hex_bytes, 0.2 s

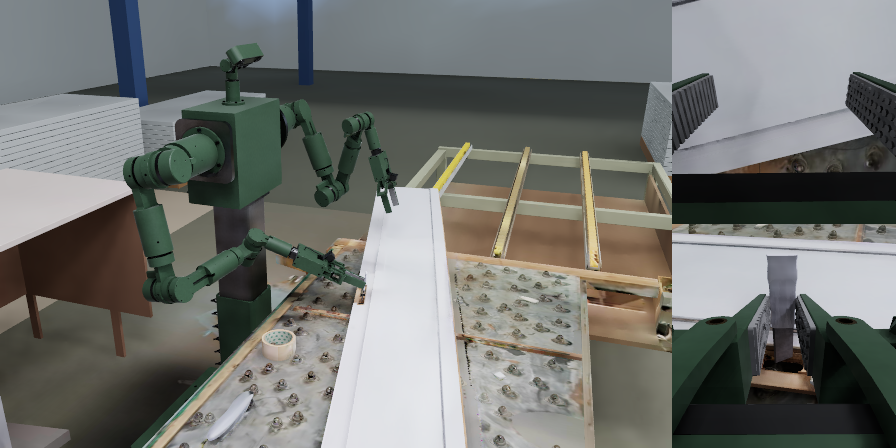R 72 812 1708, 90 43 1, 1 0 -100, 19. L 210 732 2163, 29 95 -13, -35 -2 -94, 85. Camera 915, 0 34 94, 100 0 0

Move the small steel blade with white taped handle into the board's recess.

7BE80781D800800800D2C800800800800800800000
